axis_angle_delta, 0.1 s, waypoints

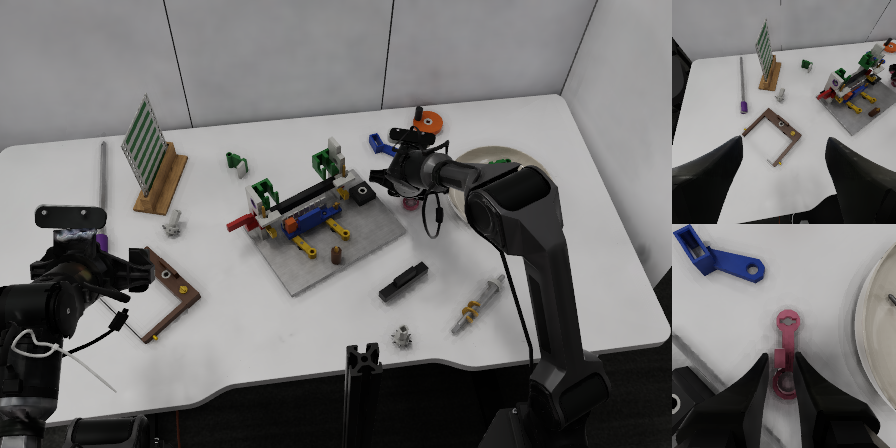R 475 -181 29, 47 -16 -87, -31 -95 1, 21. L 197 283 295, 71 -10 -69, -13 -99 1, 73. Camera -291 43 1039, 57 -6 -82, -10 -99 0

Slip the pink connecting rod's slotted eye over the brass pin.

right position: 0.0 0.0 0.1; rotation: 0.22 -0.84 0.49 0.7; gripper: 2.2
left position: 0.0 0.1 0.0; rotation: 0.35 0.62 0.70 0.1; gripper: 7.2
